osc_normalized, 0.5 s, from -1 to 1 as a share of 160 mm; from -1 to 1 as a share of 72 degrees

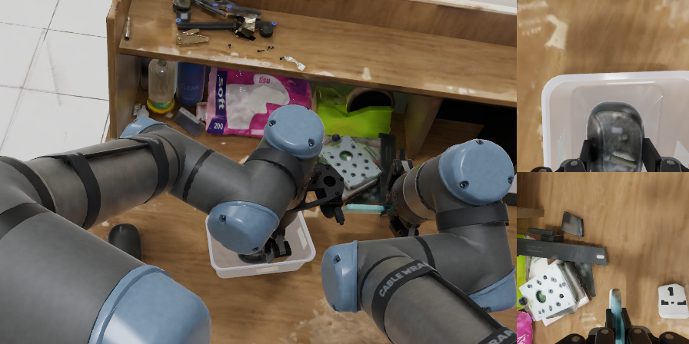R 541 -292 124, 39 3 -92, -91 -13 -39, 9. L 506 -105 32, 2 -1 -100, -95 -31 -2, 50. Camera -3 -6 952, 57 -7 -82, 6 -99 13

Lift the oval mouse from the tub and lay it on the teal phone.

[-0.001, 0.014, -0.002, 0.000, 0.000, 0.000, 1.00, -0.039, 0.216, 0.364, 0.022, -0.010, 0.240, 0.80]
